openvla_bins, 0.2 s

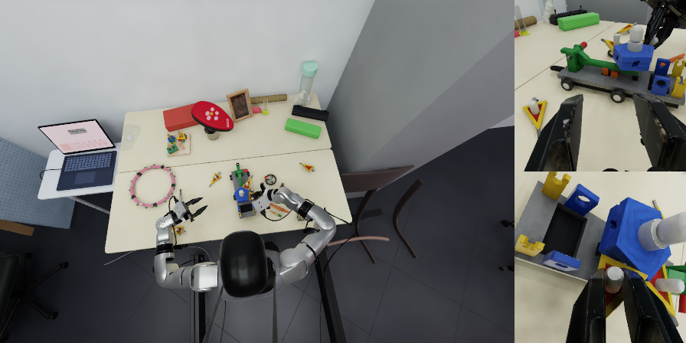R -19 116 930, -74 17 66, -42 -87 -25, 12. L -234 135 891, 82 -47 33, 57 76 -32, 37. Camera 994, -2 -38 -93

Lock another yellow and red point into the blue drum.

128 127 128 116 127 129 0 128 128 128 128 128 128 118
